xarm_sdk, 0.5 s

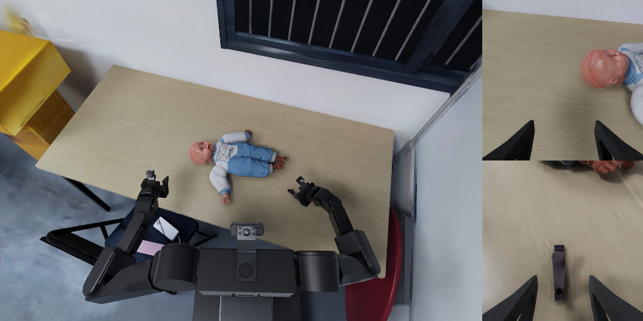R 428 -244 40, 46 48 -75, 73 -68 2, 47. L 418 381 208, 90 -8 -43, -9 -100 0, 55. Camera -131 -4 1321, 50 3 -87, 2 -100 -2
right.set_servo_cartesian([428.3, -243.6, 39.7, 178.8, -41.8, 48.1])
right.set_gripper_position(399)
left.set_servo_cartesian([418.0, 381.2, 208.0, 179.7, -64.7, -5.0])
left.set_gripper_position(464)

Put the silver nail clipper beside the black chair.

right.set_servo_cartesian([436.1, -233.9, 23.5, 179.7, -42.0, 47.8])
right.set_gripper_position(281)
left.set_servo_cartesian([417.9, 381.2, 208.0, 179.6, -64.6, -4.9])
left.set_gripper_position(466)
